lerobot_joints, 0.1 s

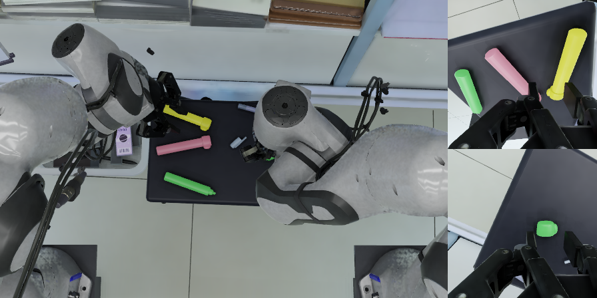R joints 62 -3 -17 -161 -3 159 23, 259 -96 -206, 0 0 -100, -40 92 0, 38. L joints -48 6 18 -151 -62 146 133, 322 97 -209, -17 -45 -88, 94 -35 -1, 36. Camera -3 -18 1145, 19 1 -98, 0 -100 -1
{"right_j1.pos": 61.7, "right_j2.pos": -3.0, "right_j3.pos": -16.6, "right_j4.pos": -161.4, "right_j5.pos": -2.5, "right_j6.pos": 158.5, "right_j7.pos": 22.8, "right_grip.pos": 43, "left_j1.pos": -48.4, "left_j2.pos": 5.7, "left_j3.pos": 17.6, "left_j4.pos": -151.3, "left_j5.pos": -61.6, "left_j6.pos": 145.6, "left_j7.pos": 133.3, "left_grip.pos": 40}

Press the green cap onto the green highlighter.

{"right_j1.pos": 61.7, "right_j2.pos": -3.0, "right_j3.pos": -16.6, "right_j4.pos": -161.4, "right_j5.pos": -2.5, "right_j6.pos": 158.5, "right_j7.pos": 22.8, "right_grip.pos": 43, "left_j1.pos": -51.2, "left_j2.pos": -3.2, "left_j3.pos": 14.7, "left_j4.pos": -160.8, "left_j5.pos": -62.2, "left_j6.pos": 151.1, "left_j7.pos": 130.0, "left_grip.pos": 40}
